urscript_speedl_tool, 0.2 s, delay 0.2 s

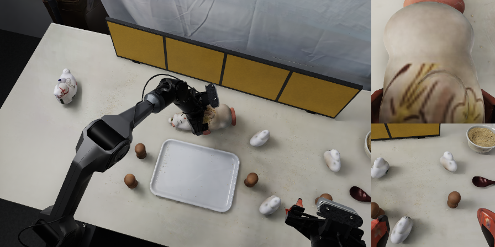R 317 757 132, 30 66 69, 93 -2 -38, 99. L 63 949 470, 44 90 3, 13 -3 -99, 86. Camera 985, 0 90 43, 100 0 0

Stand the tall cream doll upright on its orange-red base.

speedl(in_tool([0.000, 0.000, 0.000, 0.00, 0.00, 0.00]), a=5) # right
rq_move(1) # right
speedl(in_tool([0.010, 0.003, -0.013, 0.00, 0.00, 0.00]), a=5) # left
rq_move(140) # left
